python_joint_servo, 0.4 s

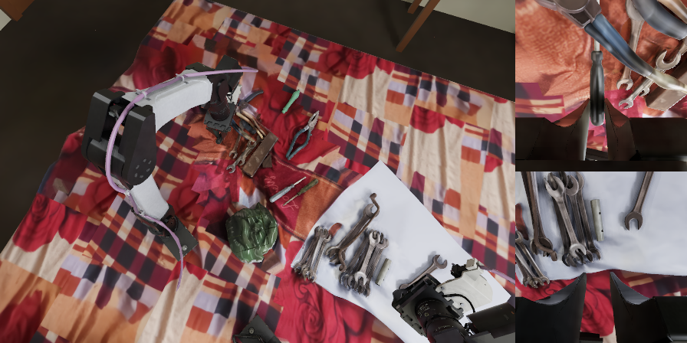R joints -16 86 72 -50 -10 -18, 323 -305 157, 46 4 -89, 8 -100 -1, 28. L joints 18 106 74 -52 -2 -12, 306 332 63, 8 7 -99, 51 -86 -1, 17. Camera 155 4 756, 21 22 -95, 73 -68 0
right.servo_j([-0.281, 1.507, 1.249, -0.865, -0.168, -0.323])
right.gripper.move(0.028)
left.servo_j([0.322, 1.851, 1.289, -0.910, -0.037, -0.205])
left.gripper.move(0.017)

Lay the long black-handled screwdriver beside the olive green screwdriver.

left.servo_j([0.323, 1.920, 1.505, -1.236, 0.022, -0.205])
left.gripper.move(0.000)
